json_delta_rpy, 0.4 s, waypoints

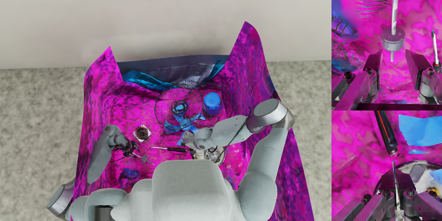R 287 -100 94, 0 14 -99, 91 -42 -5, 4. L 266 196 96, -19 -32 -93, 87 -50 0, 29. Camera 36 47 1583, 31 -1 -95, -3 -100 0

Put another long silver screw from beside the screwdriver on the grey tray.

{"right": {"position": {"x": -24.9, "y": -41.0, "z": -15.5}, "rotation": {"roll": -0.3, "pitch": -2.4, "yaw": 16.9}, "grip": 0.00}, "left": {"position": {"x": 0.3, "y": 0.0, "z": 0.1}, "rotation": {"roll": 0.0, "pitch": 0.1, "yaw": 0.1}, "grip": 0.30}}
